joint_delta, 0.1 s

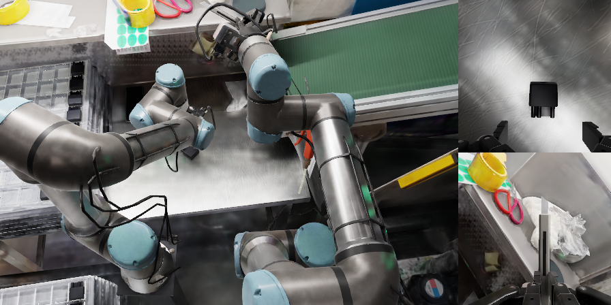R joints 94 -118 122 -163 -83 -237, 461 -31 507, 91 19 -37, 41 -52 75, 13. L joints 61 -89 131 -132 -90 -83, 414 150 69, 0 0 -100, -81 59 0, 88. Camera -324 -17 1190, 52 1 -85, 1 -100 0

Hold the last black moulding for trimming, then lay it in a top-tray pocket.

R500500500500500500488 L498560533407500513499
